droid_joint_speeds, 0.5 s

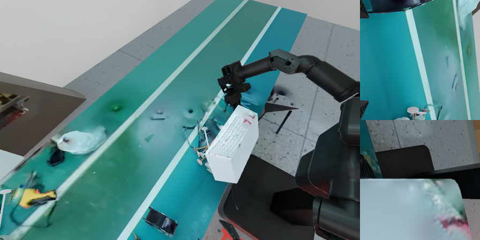R joints -98 -23 147 -56 -74 -63 103, 356 -157 147, -71 16 -69, 27 96 -6, 8. L joints 34 8 62 -135 7 39 -74, 271 442 146, 77 -32 -56, -37 -93 1, 108. Camera 393 469 947, 29 -43 -86, -83 -55 0

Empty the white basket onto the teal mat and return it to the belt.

[-0.27, -0.01, 0.21, -0.28, -0.06, -0.01, -0.10, 1.00, 0.00, 0.00, 0.00, 0.00, 0.00, 0.00, 0.00, 0.00]
